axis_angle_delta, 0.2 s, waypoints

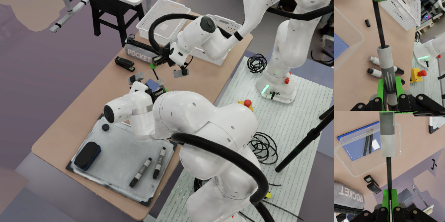R 506 9 198, 58 22 -78, 27 86 44, 5. L 415 78 132, -19 -84 -51, -61 -30 73, 19. Camera 50 710 1151, 26 -46 -85, -87 -49 0

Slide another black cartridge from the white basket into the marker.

right position: -1.3 0.7 -0.8; rotation: 0.10 -0.47 -0.88 0.2; gripper: 0.0
left position: 0.0 0.0 0.0; gripper: 0.0
